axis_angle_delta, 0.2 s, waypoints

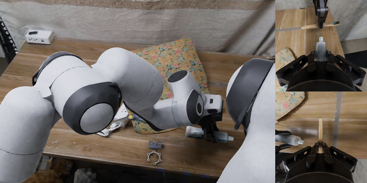R 409 -460 88, -1 9 -100, 0 -100 -9, 13. L 425 -321 80, -8 -54 -84, -99 13 0, 42. Camera -157 -96 953, 66 9 -75, 13 -99 0

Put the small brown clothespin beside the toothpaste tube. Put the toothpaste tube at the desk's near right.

right position: 2.0 -3.8 -2.5; rotation: 0.83 -0.55 0.00 1.8; gripper: 0.0
left position: 0.5 -4.0 -1.5; rotation: 0.37 -0.19 0.91 2.6; gripper: 0.2
